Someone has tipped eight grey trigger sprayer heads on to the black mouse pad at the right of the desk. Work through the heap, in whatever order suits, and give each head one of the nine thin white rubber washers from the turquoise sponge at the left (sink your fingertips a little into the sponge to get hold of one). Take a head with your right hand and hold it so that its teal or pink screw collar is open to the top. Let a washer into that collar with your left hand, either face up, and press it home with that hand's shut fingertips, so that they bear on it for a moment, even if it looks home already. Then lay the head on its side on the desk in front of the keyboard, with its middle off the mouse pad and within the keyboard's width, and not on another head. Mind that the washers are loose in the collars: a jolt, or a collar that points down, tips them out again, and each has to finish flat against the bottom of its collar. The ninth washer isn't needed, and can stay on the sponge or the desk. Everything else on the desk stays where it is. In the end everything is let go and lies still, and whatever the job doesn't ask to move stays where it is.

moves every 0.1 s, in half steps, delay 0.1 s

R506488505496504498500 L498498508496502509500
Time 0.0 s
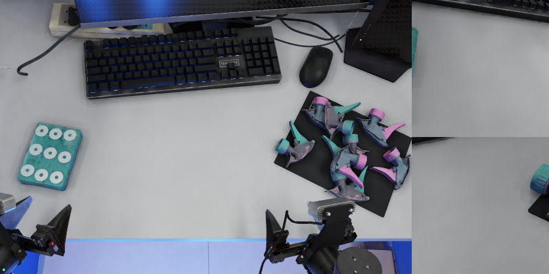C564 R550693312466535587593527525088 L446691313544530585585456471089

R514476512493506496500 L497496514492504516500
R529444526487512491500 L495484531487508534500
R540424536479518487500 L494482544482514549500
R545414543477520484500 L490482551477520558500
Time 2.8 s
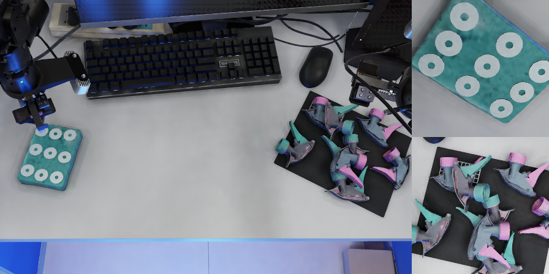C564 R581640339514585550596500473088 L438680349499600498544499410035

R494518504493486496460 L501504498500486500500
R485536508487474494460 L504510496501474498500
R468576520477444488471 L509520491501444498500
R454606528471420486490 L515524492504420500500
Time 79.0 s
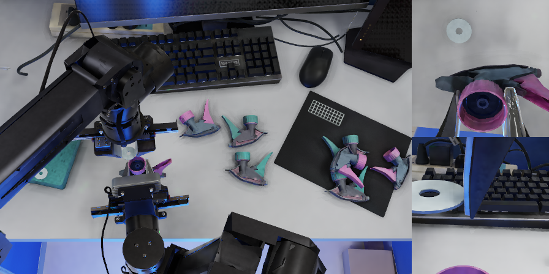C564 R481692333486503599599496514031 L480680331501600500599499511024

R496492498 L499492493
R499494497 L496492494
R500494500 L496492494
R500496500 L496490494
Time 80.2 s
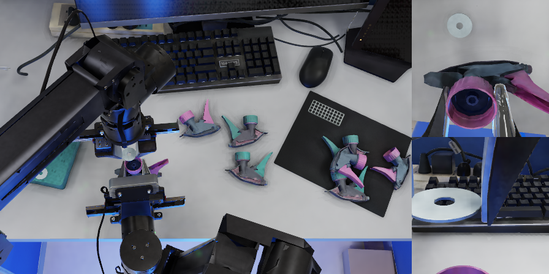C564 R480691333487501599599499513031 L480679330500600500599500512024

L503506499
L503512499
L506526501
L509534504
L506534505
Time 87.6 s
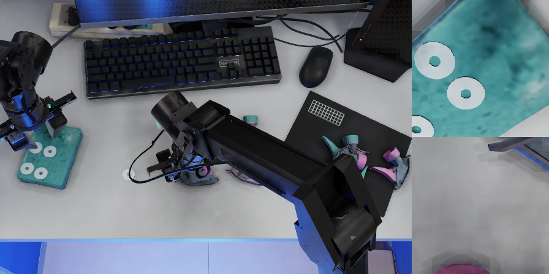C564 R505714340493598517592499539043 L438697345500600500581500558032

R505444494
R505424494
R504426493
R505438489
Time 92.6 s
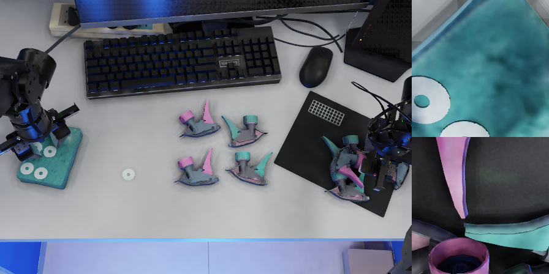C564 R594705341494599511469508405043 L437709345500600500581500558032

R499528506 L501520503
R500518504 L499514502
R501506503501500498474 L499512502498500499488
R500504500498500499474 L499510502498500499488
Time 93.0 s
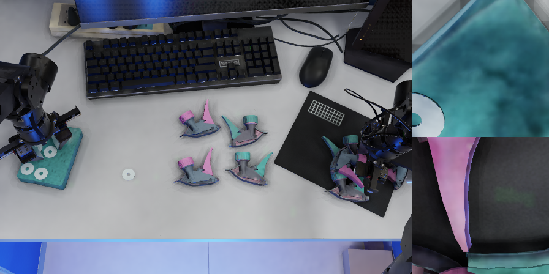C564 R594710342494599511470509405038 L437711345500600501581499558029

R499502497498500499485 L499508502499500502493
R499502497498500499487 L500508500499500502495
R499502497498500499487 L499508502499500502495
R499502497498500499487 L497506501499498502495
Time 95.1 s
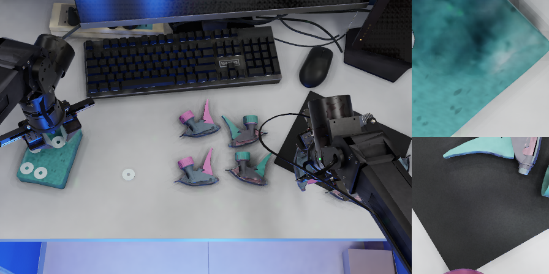C564 R560690337518584551559533426031 L447695343499600501588501548024

R370478509558432447490 L549442473497520496500
R366484509558442451490 L547442472497520496500
R364480508560448456490 L548444471497520496500
R367480507558456464490 L549454469496518498500
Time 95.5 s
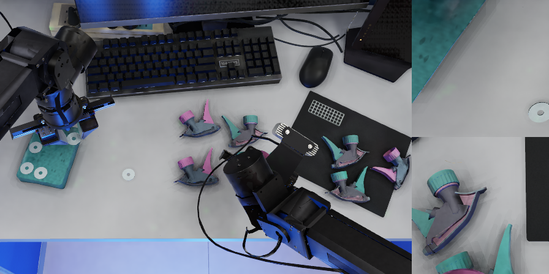C564 R537691335514560579590525465031 L455686341500600502592500538024

R369478506557462471490 L552462468496518498500
R373478503554470478490 L557474466496518498500
R375476500549476482490 L560480465496518498500
R374476497547480488490 L562486466496518498500
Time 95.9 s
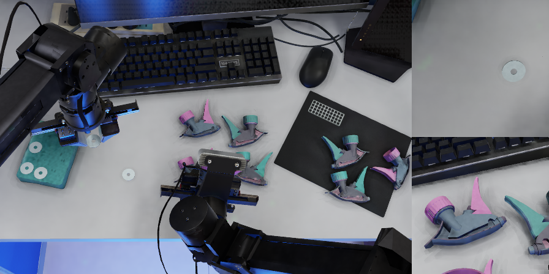C564 R512693334500532595600509497031 L465681337499600502597500526024

R369476497545482491490 L562488466496518498500
R379474495538486497490 L556488470497514496500
R392476493532488498490 L548486471497512496500
R430478496521494502490 L530488480497508496500
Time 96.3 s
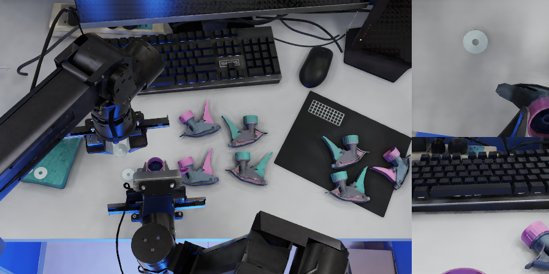C564 R487694333490509599599499510031 L477680332500600502599500515024

R463480497513496502490 L517490484
R487480503507500504490 L506490487
R495484502504498504490 L504490488
R496486503504498506490 L504490488
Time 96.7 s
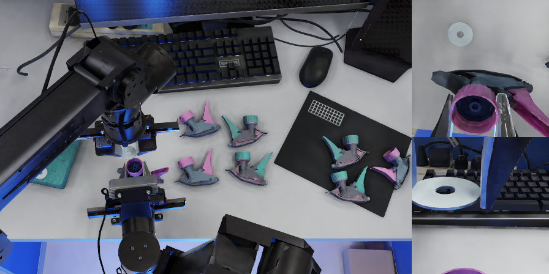C564 R481693332488503599599496512031 L479680331500600502599500512024

R496486503504498506490 L504490488
R496486503504498506490 L503490490
R496486503504498506490 L503492490
R497490501 L501494494
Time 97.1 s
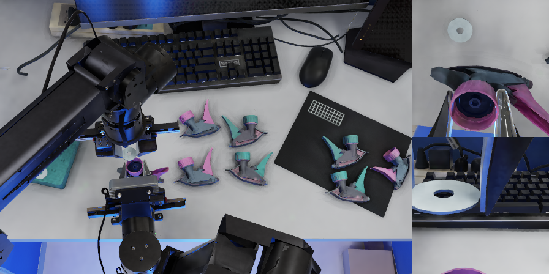C564 R481692332488502599599497512031 L480680331500600501599500512024

R497494501 L500494496
R497496501 L501498498
L501498498
hold
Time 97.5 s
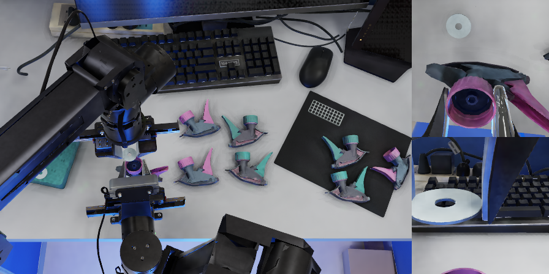C564 R480691332488501599599499512031 L480679330501600500599499512024

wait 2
L502506501
L502514501
L504526502
L509536504
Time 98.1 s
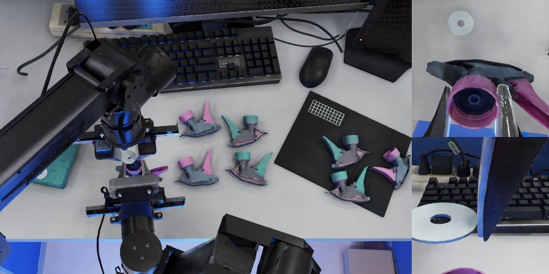C564 R480691332488501599599499512031 L479681329500600499599500512024

L509534504
L508528506
L504516504
L503508504
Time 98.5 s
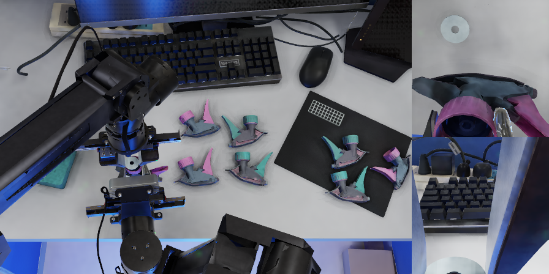C564 R480691332488501599599499512031 L480687329500600499599500512024

L503502504
hold
hold
hold
L501500503502500501514
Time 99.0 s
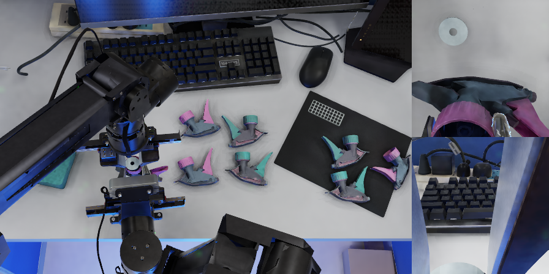C564 R480691332488501599599499512031 L481687329500600499599500512024

L501500503500500500506
hold
hold
L498504499
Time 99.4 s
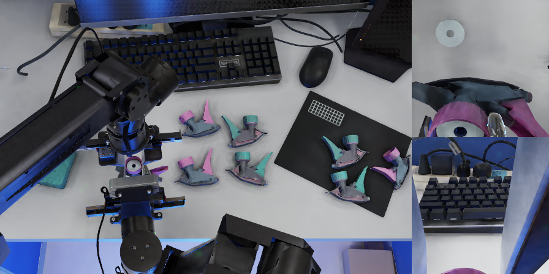C564 R480691332488501599599499512031 L481687330501600500599499512031

L498504499
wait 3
L498500499500500500479
L498500499500500500479
L500500500500500500490
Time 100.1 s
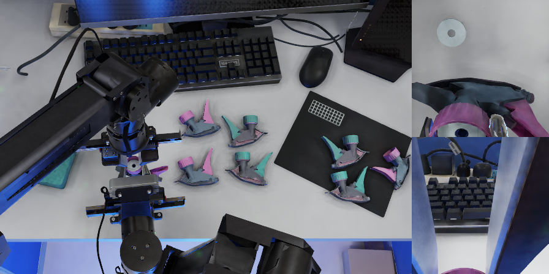C564 R480691332488501599599499512031 L481687330500600500599500512016

L500502500
L500508500
L500514500
L502518501503500499490
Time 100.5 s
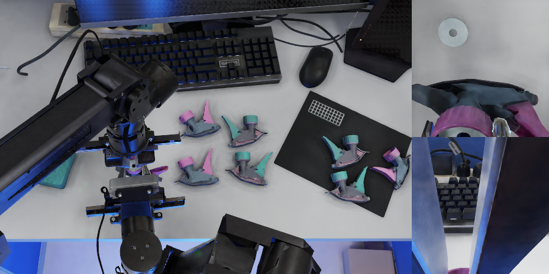C564 R480691332488501599599499512031 L480689329500600499599500512010

L503518504503500499490
L501512503
R502496501 L501510503
R502494501 L501508503
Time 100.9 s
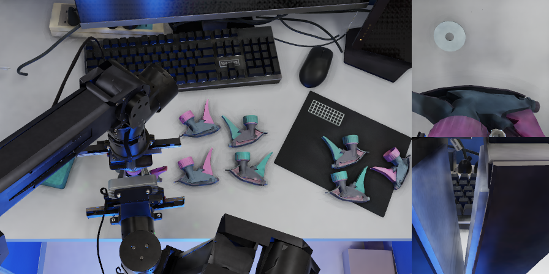C564 R480692332487502599599497513031 L481692329501600499599500512000

R500492500 L501506503
R500492500 L499502502
R500492500 L499498502
R500492500 L499480502
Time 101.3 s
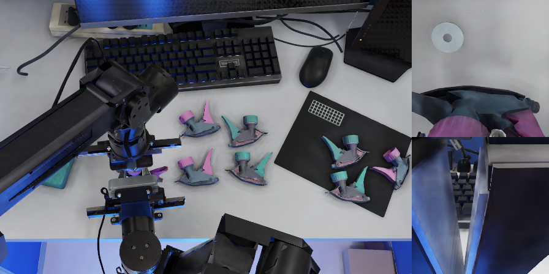C564 R480692332487502599599497513031 L481692329501600500599499512000

R500494500 L497464501
L496446500
R501512498497500492490 L496436498
R501512498497500492490 L496452496
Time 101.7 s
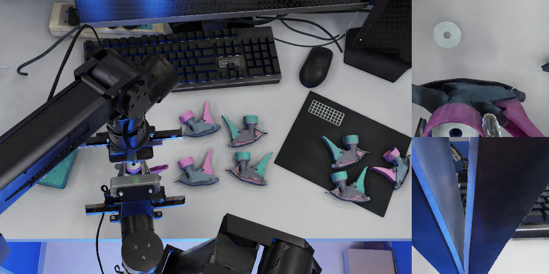C564 R480690333488500599599501512031 L482682331502600501599498512000

R501510498 L495472493
R500506500 L496490494
L499496497
hold
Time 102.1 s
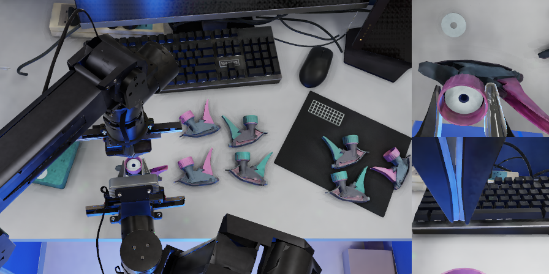C564 R480691333487501599599499513031 L481678330501600500599499512000

hold
hold
R505502498497498501490 L484504505500500500532
R511504496494494499490 L465508512500500500532
R522504491485488499490 L428516527502502501522
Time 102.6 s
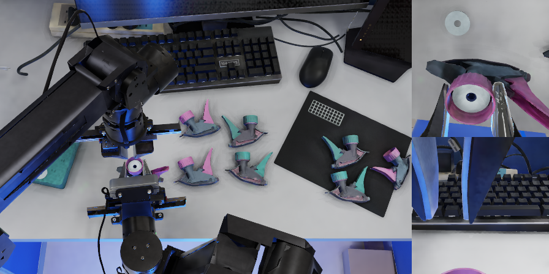C564 R481692332487502599599497513031 L479680330500600499599500512019

R530506488478484500490 L401520540503502499505
R540512487466482501490 L385528545
R547518483457482501490 L383532546504506497500
R550522480447486503490 L384538547504508497500
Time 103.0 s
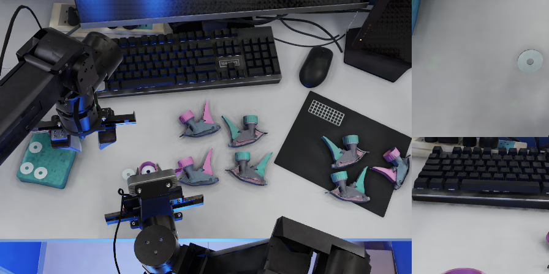C564 R488692330477518596597499524031 L459685336499600498599502514032

R551528479443492503490 L387544546504508497500
R552536477436498502490 L399546541505508498500
R553538475432504502490 L411544538505508498500
R550538476428510502490 L444530528504508497500
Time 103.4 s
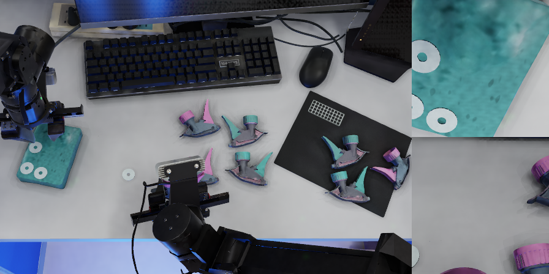C564 R497695326473551582596509526031 L436694344499600499599501513032

R549542473426514501490 L471518517502506496500
R541548476429512498490 L492508507
R531550478434508498490 L499504502
R518554482441502497490
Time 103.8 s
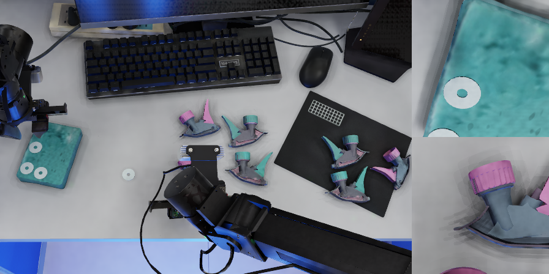C564 R505702323478582553597518513031 L430697347500600500599500511032

R508554484448496496490
R504544488459494497490
R502534492468494497490
R501522494479496498490
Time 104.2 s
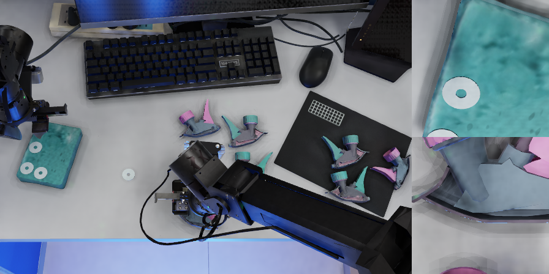C564 R507711321479594526598519507031 L431697347500600500599500510032

R501516494485496499490
R500508496491498500514
R501504498496498500514
R503500499498500499510
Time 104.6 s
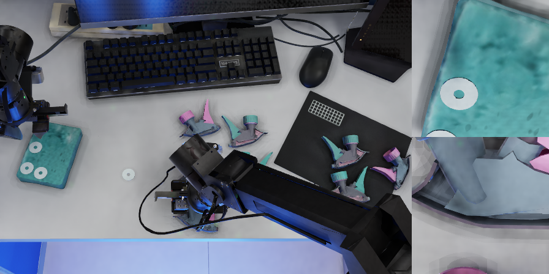C564 R507714321479596518598520508038 L431697347501600500600499510032

R503498499
R504482497
R504468497
R504442496
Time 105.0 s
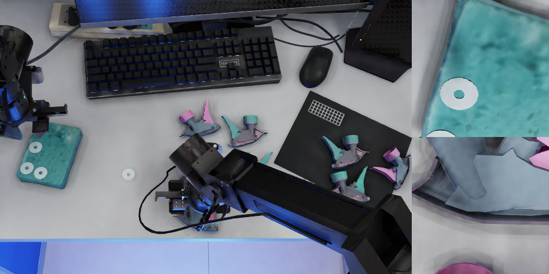C564 R507712320479596517598520508043 L431697347501600500599499510032

R504428493
R504430493
R504444493
R505468494
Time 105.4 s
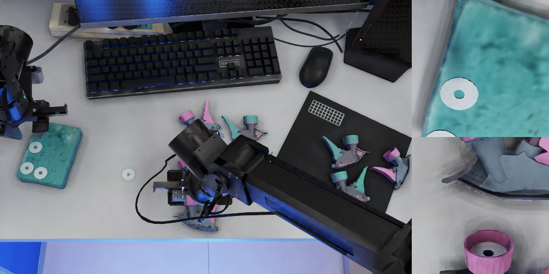C564 R507700320478596518598520509043 L431697347501600500599499510032

R505484494
R506494496
R503496499
R502496501
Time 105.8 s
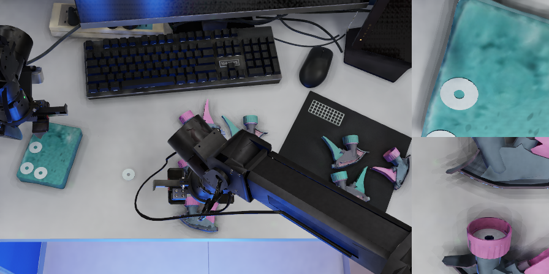C564 R507697320479596517598520508043 L431697347501600500599499510032

R502496501
R503496499
hold
hold
hold
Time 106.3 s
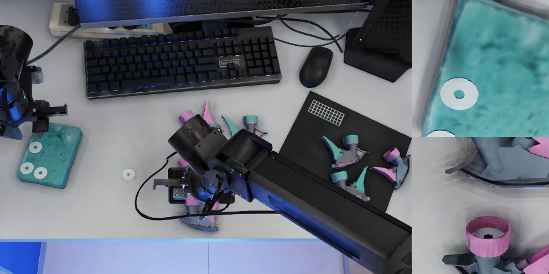C564 R507696320480596517598519508043 L431697347501600500599499510032

hold
R521498504
R540498505502498496500
R585496509502496492500
R617496512502494487500
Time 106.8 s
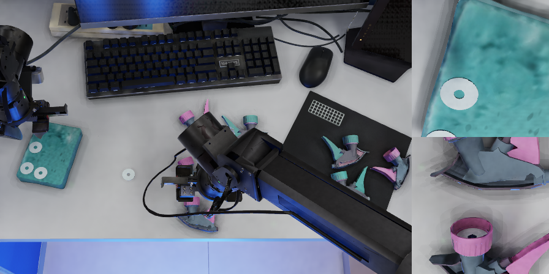C564 R513695321480596518598519507043 L431697347501600500599499510032

R636494515502492487500
R639496512502490487500
R640496510501488489500
R640496510499486488500
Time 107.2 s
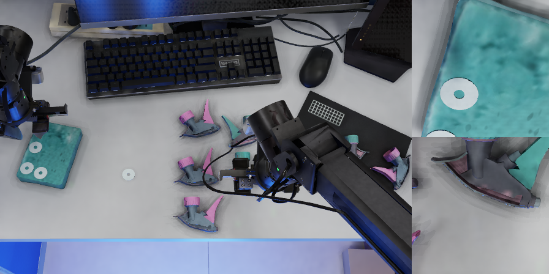C564 R539693324488597521599511508043 L431697347501600500599499510032

R638496511499486488500
R636496510498486490500
R631496510497486492500
R626494512499486493500
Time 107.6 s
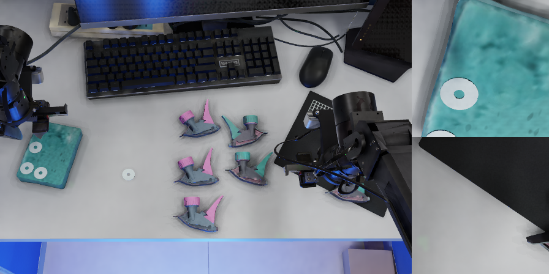C564 R568691327494598521599504511043 L431697347501600500599499510032

R591498510498486495500
R559500507499488497500
R523502503499492502500
R504502500
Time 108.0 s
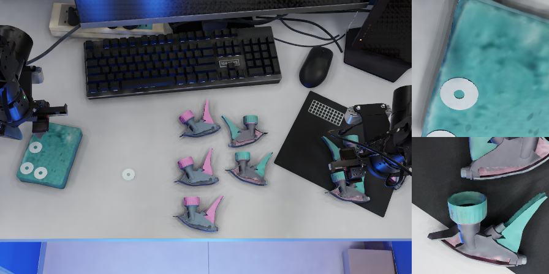C564 R585690329498598520599499515043 L431697347501600500599499510032

R496504500
R496504500
R496504500
R496504500
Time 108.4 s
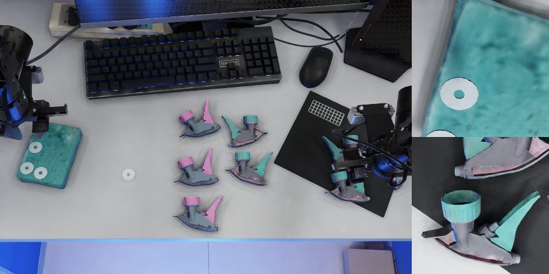C564 R586690329497598520599500516043 L431697347501600500599499510032

R496502500
hold
hold
hold
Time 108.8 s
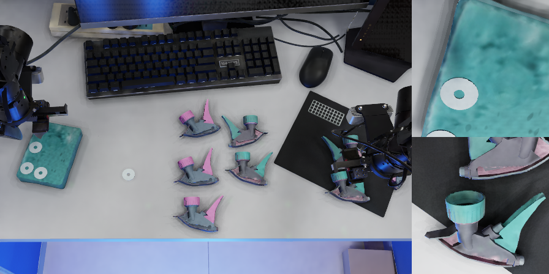C564 R585690329496598520599501516043 L431697347501600500599499510032

R499514502 L499510502
R497526505 L499518502
R495550513498498499500 L496536504
R495568520 L495552506
R495576522 L495558506
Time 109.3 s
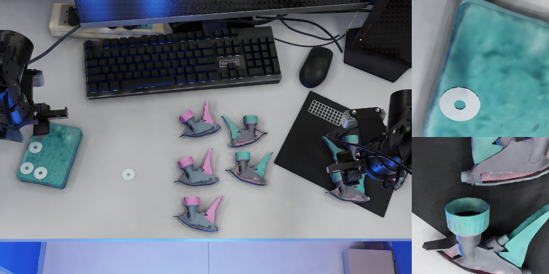C564 R584697330495598518598502518043 L430701347501600500599499510032

R500572522 L497554505
R501558521 L498540504
R503546517 L501532503
R503528513 L501522503
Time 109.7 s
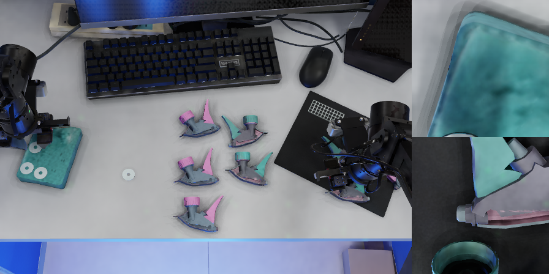C564 R583711334495598518598502519043 L430710347501600500599499510032

R504516506 L501516503
R503506504501500498474 L501510503499500502488
R502504501501500498474 L501508503499500502488
R500502500501500498486 L499508502499500502492
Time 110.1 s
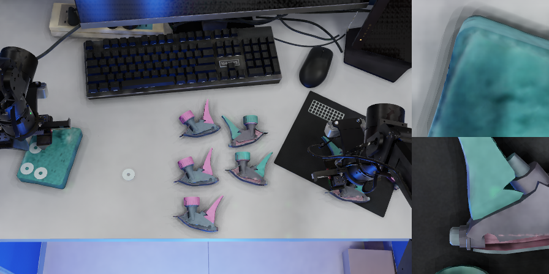C564 R583713334495598519598501518032 L430711347501600500599499510026

R502502501501502498487 L498508499499500502495
R502502501501502498487 L498508499
R503502499501500498487 L497506501
L497506501499500502506
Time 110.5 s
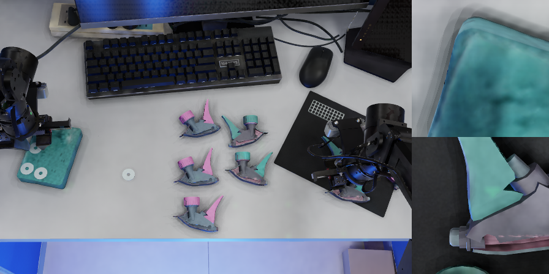C564 R583713334495598519598501519031 L430712347501600500599499510024

L498504499
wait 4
R500494500 L497496501
R501486498 L497490501
R493460496502498496490 L500470500
